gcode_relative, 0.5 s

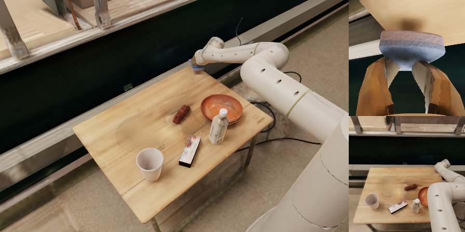R 910 -399 50, 64 -25 -73, 37 93 -1, 67. Camera 20 542 952, 52 -45 -73, -65 -76 0

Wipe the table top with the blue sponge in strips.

G91 G1 X-9.6 Y74.4 Z-0.2 A0.3 B0.2 C2.7 S29.6
